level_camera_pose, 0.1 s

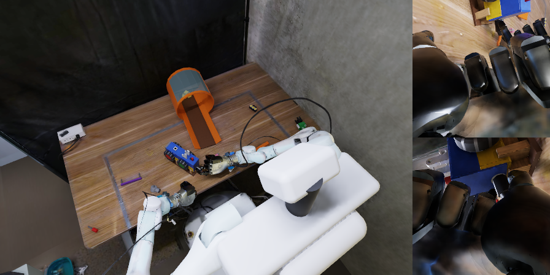R -39 1198 588, -84 54 1, 46 70 54, 28, tips 35 -138 243, 37 -174 242, 32 -137 143, 51 -142 133, 63 -143 118. L -111 1180 454, -22 69 69, 95 0 31, 60, tips -48 131 237, -49 203 237, -17 148 143, 1 156 132, 19 160 122. Camera 1249, 0 83 55, 100 0 0
R490799397416554501546570554028t500500500i500500500m500500500r500500500l500500500 L472795363478569569595500531060t500500500i500500500m500500500r500500500l500500500

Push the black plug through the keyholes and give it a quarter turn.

R490799397416554501546570554032t500501500i500499500 L472795363478569569595500531063i500499500
